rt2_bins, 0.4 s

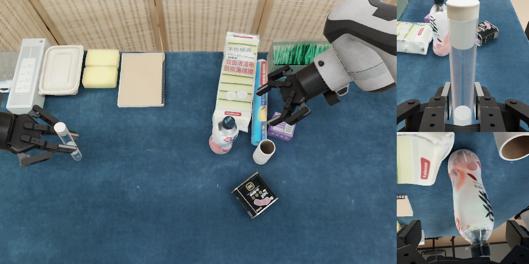R 497 -161 191, -27 72 -64, -96 -27 11, 85. L 348 285 262, 6 -83 -55, -100 -8 0, 21. Camera 156 -8 860, 36 2 -93, 7 -100 1

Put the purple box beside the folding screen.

0 137 96 99 50 112 90 0 128 128 128 128 128 128 255
